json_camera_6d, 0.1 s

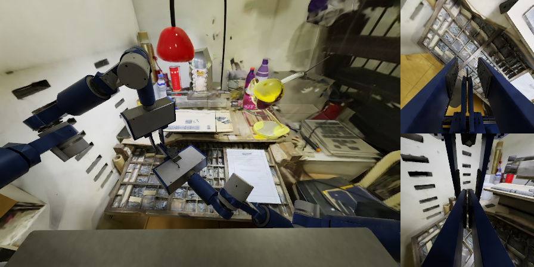R -147 51 516, -67 -43 61, 74 -46 49, 1. L -167 36 533, -8 67 73, 75 -44 49, 30. Base. Head 0 42. Camera 513, -1 -75 -67
{"right": {"position": [-0.147, 0.051, 0.516], "rotation": [-0.064, -0.777, -0.626, 0.743, -0.456, 0.490], "gripper": 0.001}, "left": {"position": [-0.167, 0.036, 0.533], "rotation": [-0.658, -0.591, 0.468, 0.749, -0.444, 0.492], "gripper": 0.030}, "base": [0.000, 0.000, 0.000], "head": [0.000, 0.732]}

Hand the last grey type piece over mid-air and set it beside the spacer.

{"right": {"position": [-0.147, 0.051, 0.516], "rotation": [-0.065, -0.778, -0.625, 0.744, -0.456, 0.489], "gripper": 0.000}, "left": {"position": [-0.167, 0.034, 0.533], "rotation": [-0.654, -0.592, 0.471, 0.752, -0.441, 0.490], "gripper": 0.030}, "base": [0.000, 0.000, 0.000], "head": [0.000, 0.731]}
